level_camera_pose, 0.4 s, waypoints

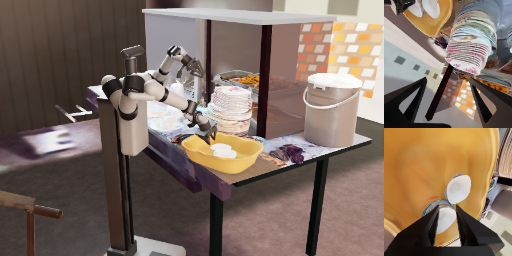R 94 692 1710, 33 89 32, 63 -46 63, 35. L 55 425 2014, 74 63 -25, -3 40 92, 89. Camera 799, 0 34 94, 100 0 0
R524673678533589532563454563035 L514606753574563475497540592089

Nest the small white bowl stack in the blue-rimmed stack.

R528690683532590531563456563036
